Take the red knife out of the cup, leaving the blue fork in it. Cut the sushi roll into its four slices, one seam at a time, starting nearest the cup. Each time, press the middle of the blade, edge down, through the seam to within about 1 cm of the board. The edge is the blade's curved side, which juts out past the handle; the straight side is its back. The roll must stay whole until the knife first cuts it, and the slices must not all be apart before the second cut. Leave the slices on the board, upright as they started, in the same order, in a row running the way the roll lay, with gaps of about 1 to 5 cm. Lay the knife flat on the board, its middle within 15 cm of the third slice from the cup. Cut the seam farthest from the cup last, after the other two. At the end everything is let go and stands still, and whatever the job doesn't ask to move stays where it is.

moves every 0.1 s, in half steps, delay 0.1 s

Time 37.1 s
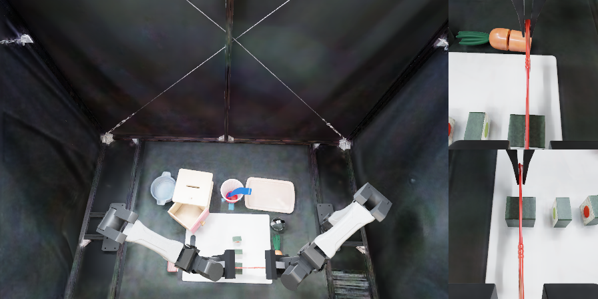C563 R545789269436577501502500600006 L506794268575567501501500400004

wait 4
R502506499 L503506500
R502514499 L503514500
R502526499 L503524500
R502536499 L503536500
R503548500 L504542499
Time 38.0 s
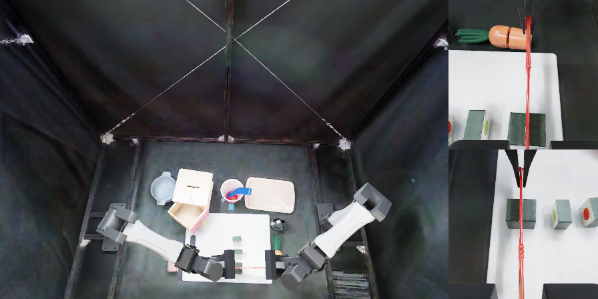C563 R545789269435576501502501600006 L506796268574567501500501400004

R506558501 L506542501
R507554502 L507534500
R508548501502498493494 L507528500
R511540501502498493494 L508514501
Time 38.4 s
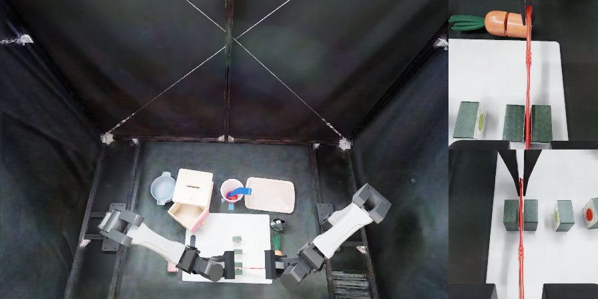C563 R544792269433575501503501600006 L505802268573568501500501400004

R512538503502498493494 L508506501
R513532500501498492494 L509490498
R516526498503498490494 L508476494
R517524489503498490494 L510476487
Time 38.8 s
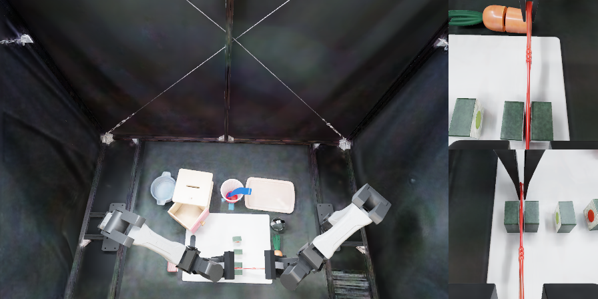C563 R543792268433574500503502600006 L505803267573569500500501400004

R517524482503498490494 L511476479498498494497
R516522475503498490494 L511476471498498494497
R519522473503496488494 L514476469500498493497
R521512481503496488494 L514466479500496493497
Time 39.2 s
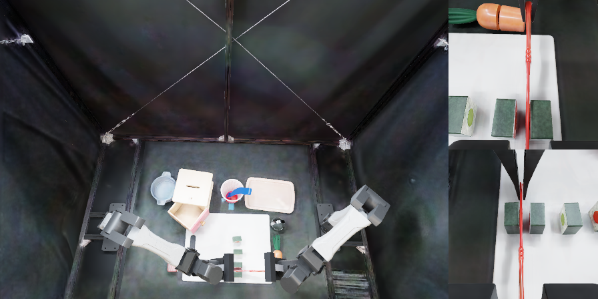C563 R543792265432573500503503600006 L504803264572569499499499400004

R522502493506496488494 L516456491502496493497
R524478505506498488494 L516432501502496493497
R523456510507498487494 L516410508502496493497
R524442515506498488494 L516394511503496490497
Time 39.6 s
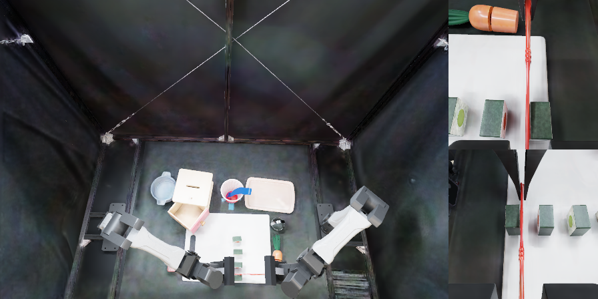C563 R543789263433574500503503600006 L504801262571570499499500400004

R523432517504498489494 L514380512501496489497
R525452516503498490494 L513394510500496487497
R525478516504498489494 L511418511500496487497
R524500515504496489494 L512440509501496489497
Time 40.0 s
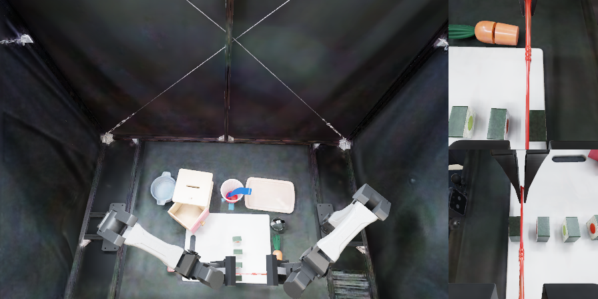C563 R542779263432573499503504600006 L504792262571570499499500400004

R522510516506498488494 L512448509501496489497
R522510516506498488494 L512448509501496489497
R524510515506496488494 L513448510501496489497
R524510515506496488494 L512450509501498489497
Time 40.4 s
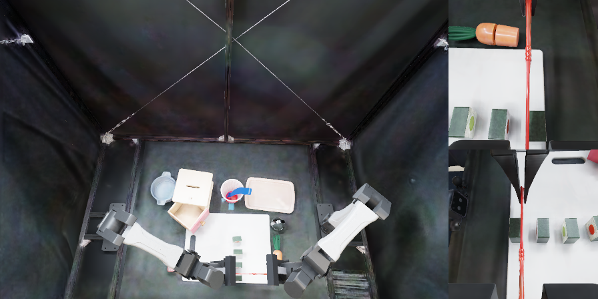C563 R542779263432573499503503600006 L504792263571570500499500400004

R524512512506496488494 L512454506500498490497
R521514511506496488494 L512462503500498490497
R519516508506496491494 L511476501500498493497
R515514506504496492494 L510486500498500494497
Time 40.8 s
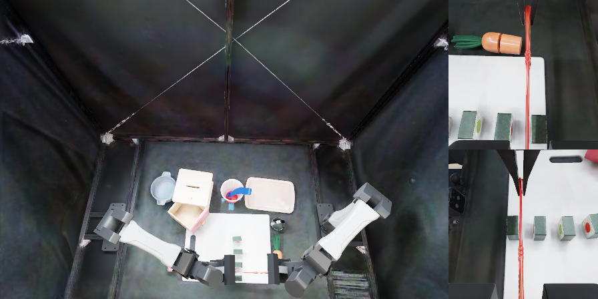C563 R544779265433575500503502600006 L505787263573568501500501400004

R511512501502498493494 L506494498
R510510503501498494494 L506494498
R508510501 L505496496
R507508502 L505498496
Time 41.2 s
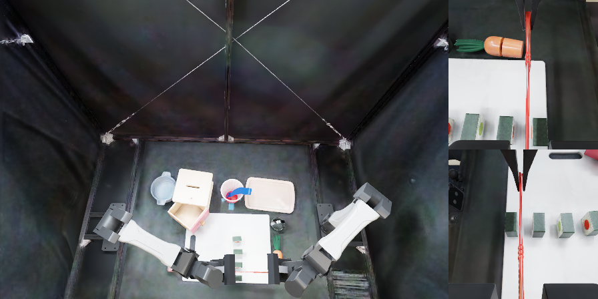C563 R545779265434576500502502600006 L505786263574568501500501400004

R506508501 L503500498
R504506502
R501506502
R500504503 L499502498
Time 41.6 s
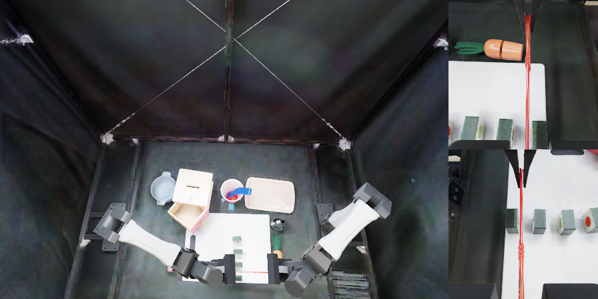C563 R545780265436577500502502600006 L506785263574567501500501400004

R498504501 L498504497
L498504497
L498504497
L498504497
L498504497
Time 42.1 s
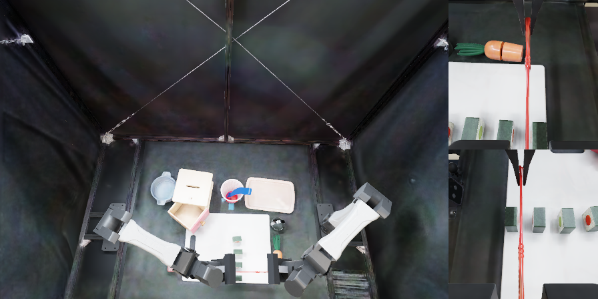C563 R546780265436577500502501600006 L506785264575566501501500400004

L498504497
L496506498
L496504498
L496504498
L496504498501500502526
L496504498501500502526
R497498500 L497504500501500502523
R490490497499502506494 L498506501
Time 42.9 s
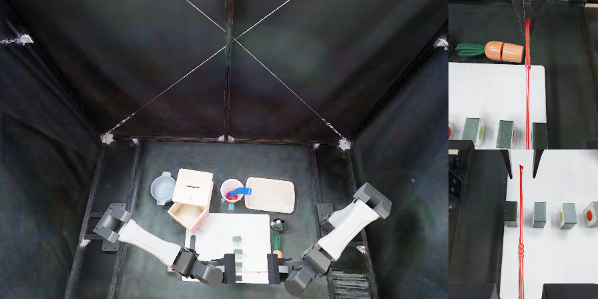C563 R547782265438579500501501600006 L506785264575566501501500400031

R486488495500502507494 L498508501
R486488495500502507494 L498508501
R485488497500502507494 L498508501
R486488498499502506494 L476488501
R486490498499502506494 L453468501
R482490503502496509494 L436450501
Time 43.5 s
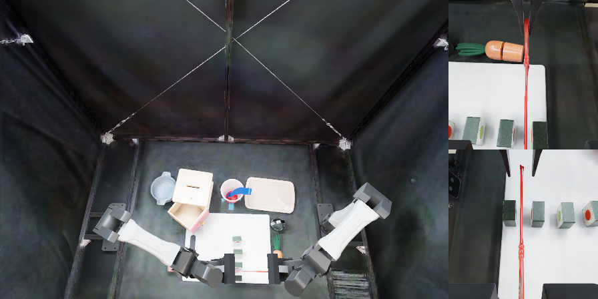C563 R547782266438578500501500600006 L504785264574568501500501400030

R479492509504490512494 L429430496
R477492513506488511494 L436434496
R472498529510480513494 L435444504
R468502544515474516494 L432454510502494503500
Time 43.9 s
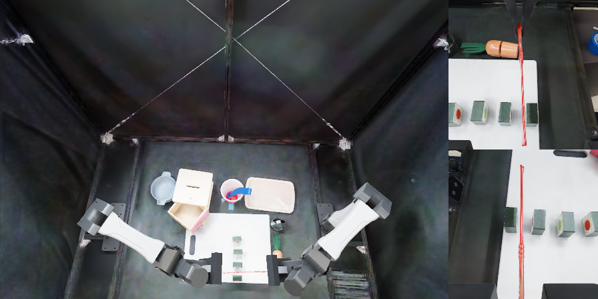C563 R544781267435576500495496600006 L494772262576565497497498400030

R473504543514474515494 L440470513504492505500
R467498543513466517494 L443468511505492504500
R459492542516458521494 L446468511505492504500
R452494549518452524494 L461482512505494504500
